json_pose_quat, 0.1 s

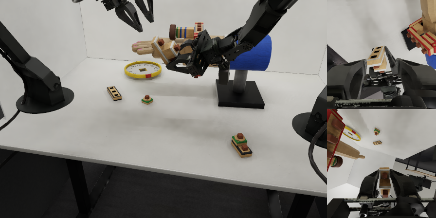R 235 41 214, 24 86 -45, -94 9 -32, 31. L 235 123 320, 14 -43 -89, 88 -35 30, 46. Camera -451 -73 476, 84 17 -52, 20 -98 0
{"right": {"position": [0.235, 0.041, 0.214], "rotation": [0.468, -0.631, 0.573, 0.235], "gripper": 0.031}, "left": {"position": [0.235, 0.123, 0.320], "rotation": [0.224, 0.820, 0.523, -0.059], "gripper": 0.046}}

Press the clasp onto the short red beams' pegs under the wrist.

{"right": {"position": [0.241, 0.018, 0.209], "rotation": [0.472, -0.593, 0.614, 0.223], "gripper": 0.000}, "left": {"position": [0.226, 0.076, 0.300], "rotation": [0.263, 0.770, 0.573, -0.094]}}
